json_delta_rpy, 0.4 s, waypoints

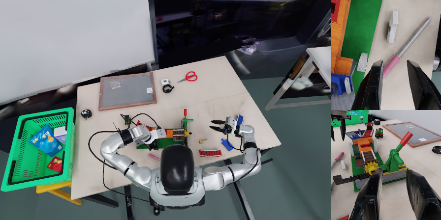R 299 -197 174, 34 93 -18, 94 -34 3, 29. L 207 100 105, -10 -37 -92, -94 -27 21, 27. Camera -153 31 1095, 51 2 -86, -1 -100 -2

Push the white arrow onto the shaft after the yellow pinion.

{"right": {"position": {"x": 3.5, "y": -10.3, "z": 1.6}, "rotation": {"roll": 0.5, "pitch": 1.5, "yaw": -1.5}, "grip": 0.36}, "left": {"position": {"x": -5.7, "y": -30.2, "z": -28.3}, "rotation": {"roll": -3.1, "pitch": -8.8, "yaw": -4.7}, "grip": 0.32}}
